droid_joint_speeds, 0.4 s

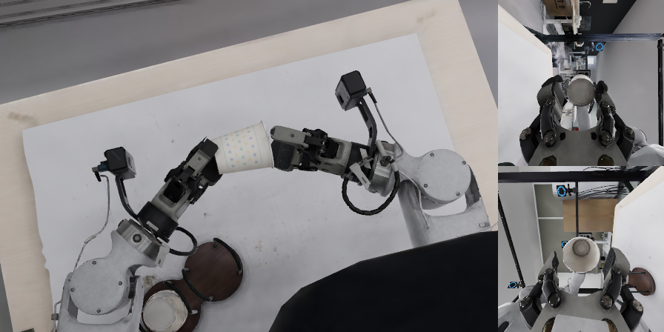R joints -91 -92 94 -93 -2 -6 65, 394 -34 254, 50 86 0, 0 0 -100, 88. L joints 93 -72 -73 -93 -15 -15 -35, 400 61 254, 63 -78 0, 0 0 100, 56. Camera 188 57 1151, 19 -5 -98, -25 -97 0

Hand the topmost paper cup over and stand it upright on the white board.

[0.00, -0.04, -0.05, 0.01, -0.05, -0.01, -0.05, 0.28, 0.00, 0.00, 0.00, 0.00, 0.00, 0.00, 0.00, 0.56]
